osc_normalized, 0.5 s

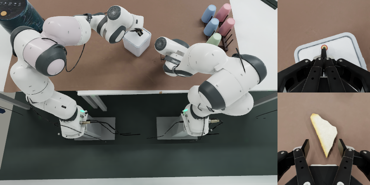R 368 -302 45, 30 -47 -83, -85 -53 -1, 64. L 494 -45 138, 36 -37 -86, -82 -56 -11, 0. Camera -245 -24 1122, 31 -1 -95, -2 -100 0

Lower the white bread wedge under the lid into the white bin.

[0.002, 0.002, -0.082, 0.000, 0.000, 0.000, -0.44, -0.002, 0.000, -0.023, 0.000, 0.000, 0.000, 1.00]
